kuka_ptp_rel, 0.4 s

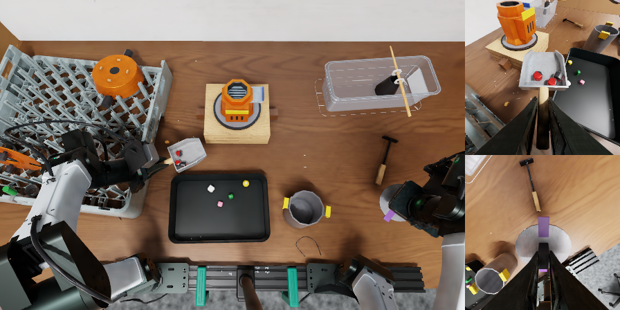R joints -27 56 53 -70 0 9, 167 -343 167, 26 -14 -96, -61 -79 -5, 14. L joints 23 87 48 -50 58 89, 274 217 121, 35 -76 -55, -91 -42 0, 14. Camera 64 35 789, 33 1 -94, 1 -100 0

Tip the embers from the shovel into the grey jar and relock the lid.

R: PTP_REL {A1 0.09, A2 -0.09, A3 -0.10, A4 0.04, A5 0.02, A6 -0.04}
R: GRIP(0.0)
L: GRIP(0.0)
